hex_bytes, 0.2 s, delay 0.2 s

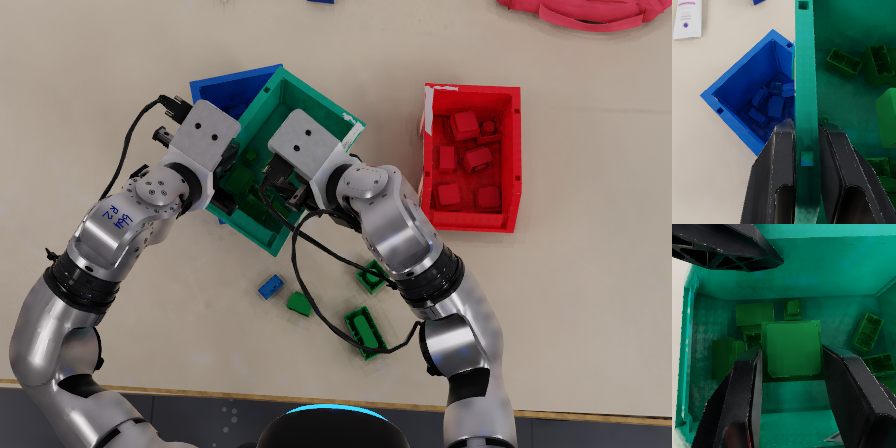R -58 908 331, -64 64 41, 56 3 82, 30. L -120 901 358, 36 64 67, 82 12 -55, 11. Camera 1067, 0 96 28, 100 0 0

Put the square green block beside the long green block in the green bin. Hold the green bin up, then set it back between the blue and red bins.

7F18078118057F680278E800800800800800800FFF
